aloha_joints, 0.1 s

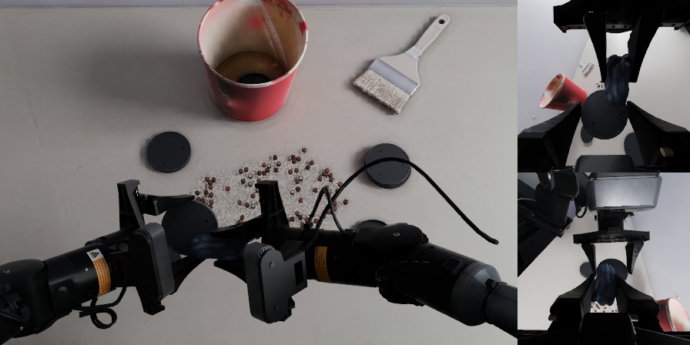R joints 46 84 -36 -68 -28 13, 187 39 183, 20 85 -48, 84 10 54, 30. L joints -31 69 -18 61 -25 -5, 216 86 163, 48 -72 -50, -81 -15 -56, 73. Camera -2 -8 850, 40 1 -92, 0 -100 -1
[-0.548, 1.201, -0.314, 1.065, -0.433, -0.094, 0.73, 0.807, 1.461, -0.620, -1.195, -0.492, 0.220, 0.30]

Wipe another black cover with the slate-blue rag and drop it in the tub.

[-0.540, 1.311, -0.435, 0.965, -0.386, -0.070, 0.33, 0.805, 1.397, -0.609, -1.203, -0.529, 0.324, 0.00]
